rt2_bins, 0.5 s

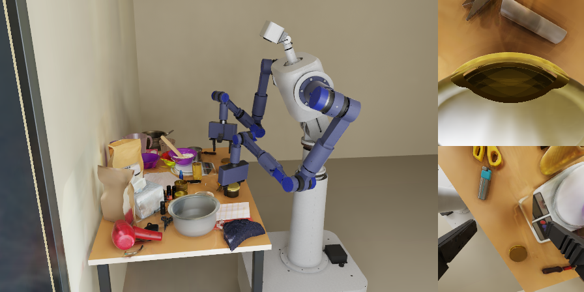R 328 -252 134, 6 12 -99, 89 -46 -1, 81. L 311 17 18, 6 -12 -99, -88 -47 0, 64. Camera 560 1774 902, -10 -93 -34, -99 11 0

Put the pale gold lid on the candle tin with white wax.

0 128 128 128 128 128 128 1 127 130 123 148 138 129 62
